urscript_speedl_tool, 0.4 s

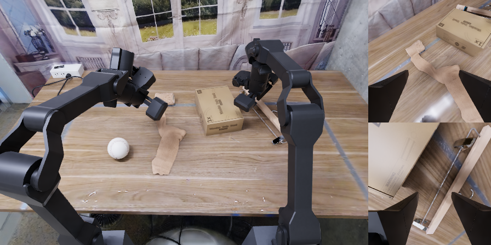R 253 564 624, 11 98 16, 69 -19 70, 54. L -119 489 557, 35 73 59, 78 13 -62, 86. Camera 658, -1 73 68, 100 2 0

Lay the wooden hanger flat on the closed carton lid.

speedl(in_tool([-0.113, 0.111, 0.092, 0.06, -0.03, 0.89]), a=5) # right
rq_move(94) # right
speedl(in_tool([0.001, 0.000, 0.000, 0.00, 0.01, 0.00]), a=5) # left
rq_move(0) # left
